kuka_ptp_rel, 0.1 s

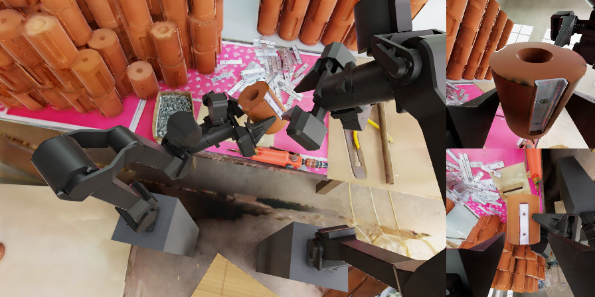R joints 20 74 89 -77 -23 129, 235 -72 283, 27 51 -81, -95 27 -15, 60. L joints -33 87 15 84 23 -28, 263 -23 204, 54 -82 19, -81 -44 39, 74. Camera -68 4 678, 42 8 -91, 20 -98 0

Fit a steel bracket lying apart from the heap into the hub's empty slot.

R: PTP_REL {A1 0.18, A2 -0.06, A3 -0.17, A4 0.24, A5 0.12, A6 0.43}
R: GRIP(55.9)
L: GRIP(33.9)
